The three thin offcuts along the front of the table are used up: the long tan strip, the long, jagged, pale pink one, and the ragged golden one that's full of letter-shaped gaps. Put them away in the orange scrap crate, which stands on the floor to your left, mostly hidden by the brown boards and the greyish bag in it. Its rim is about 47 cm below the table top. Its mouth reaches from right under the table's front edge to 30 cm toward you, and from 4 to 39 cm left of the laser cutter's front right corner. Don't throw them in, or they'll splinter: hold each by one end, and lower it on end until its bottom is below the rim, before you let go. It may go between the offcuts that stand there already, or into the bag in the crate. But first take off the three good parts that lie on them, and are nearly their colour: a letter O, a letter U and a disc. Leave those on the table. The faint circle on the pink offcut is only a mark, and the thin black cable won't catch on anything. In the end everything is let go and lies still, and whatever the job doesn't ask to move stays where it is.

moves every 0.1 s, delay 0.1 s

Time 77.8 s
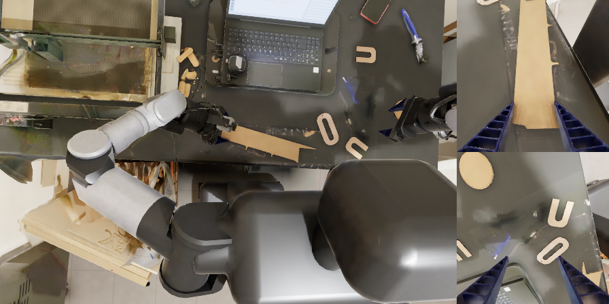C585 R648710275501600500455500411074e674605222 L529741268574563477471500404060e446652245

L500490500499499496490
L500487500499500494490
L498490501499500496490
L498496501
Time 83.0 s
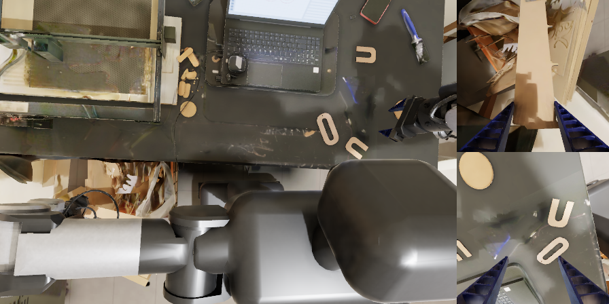C585 R648710275501600500455500411074e674605222 L398756201489599487463484409060e430624214

L494559512505496511490e505558498
L499559510506494511490e511560498
L505557511507494512490e517560498
L510553510507494512490e522558495
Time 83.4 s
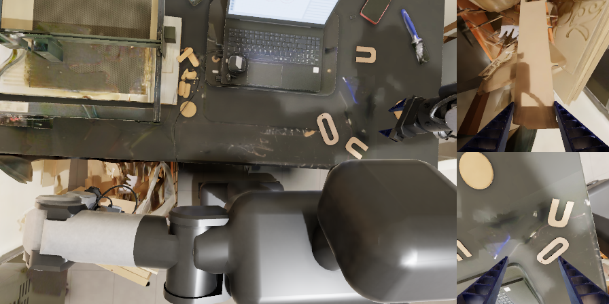C585 R648710275501600500455500411074e674605222 L398780206473596495472487405060e434647213

L517549507507493511490e527555494
L520542505508492511490e531551493
L524536503508492510490e534545493
L526529500507493509490e534539492
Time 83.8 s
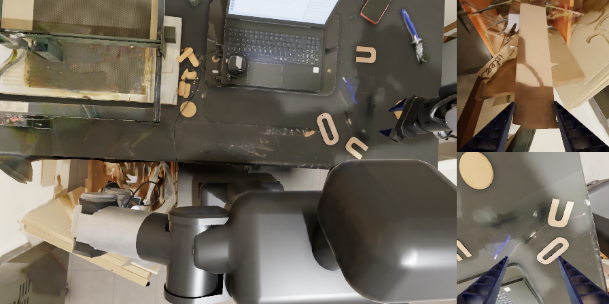C585 R648710275501600500455500411074e674605222 L407798209459591501484494401060e446668211

L526522499506494509490e533533493
L524517497506494508490e531527494
L520512497505494506490e526520495
L514507497503496504490e518513496
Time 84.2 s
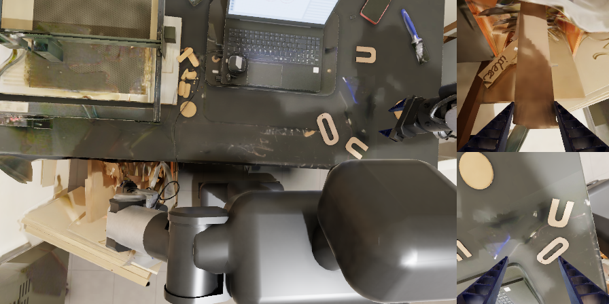C585 R648710275501600500455500411074e674605222 L417806208449586505492501400060e457680208

L508503498502497503490e510507497
L503501498e504503498
hold
hold
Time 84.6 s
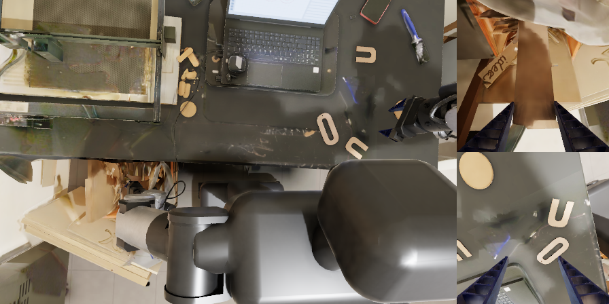C585 R648710275501600500455500411074e674605222 L419807208447585505495503400060e461683207

hold
hold
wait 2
L500500500500500500535
L500500500500500500535
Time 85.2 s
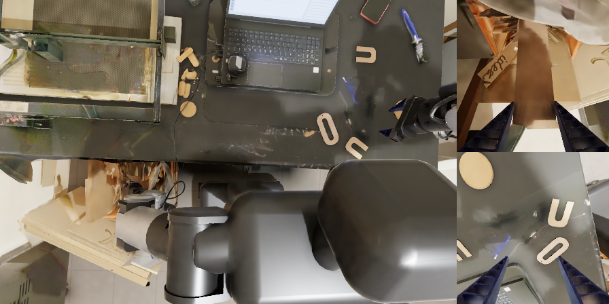C585 R648710275501600500455500411074e674605222 L419807208447585505495503400064e461683207

L500500500500500500529
L500500500500500500510
hold
hold
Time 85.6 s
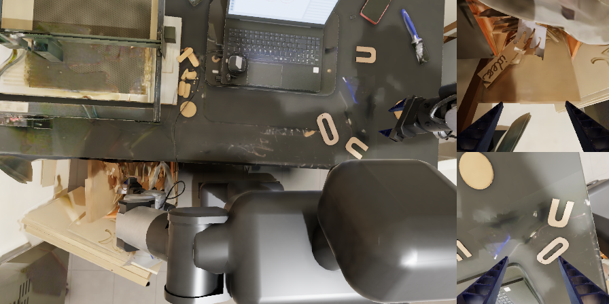C585 R648710275501600500455500411074e674605222 L419807208447585505495503400093e461683207

hold
hold
hold
hold
